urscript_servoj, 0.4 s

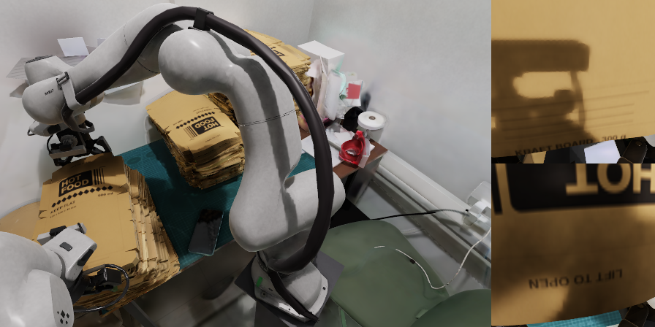R joints -24 33 41 -97 -12 115 -127, 617 -151 166, -16 13 -98, 52 86 3, 91. L joints -15 -35 -36 -168 -33 146 13, 266 51 169, 16 -13 -98, -53 -85 2, 91. Camera -122 4 795, 42 -55 -72, -79 -61 0
servoj([-0.4174, 0.5761, 0.7214, -1.6851, -0.2174, 1.9993, -2.2241]) # right
rq_move(0) # right
servoj([-0.2606, -0.6163, -0.6281, -2.9268, -0.5821, 2.5454, 0.2182]) # left
rq_move(0) # left

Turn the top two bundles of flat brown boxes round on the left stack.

servoj([-0.5736, 0.2996, 0.7507, -2.0559, 0.0093, 2.1279, -2.0332]) # right
servoj([-0.2338, -0.4856, -0.3456, -2.8736, -0.4671, 2.6130, 0.7733]) # left
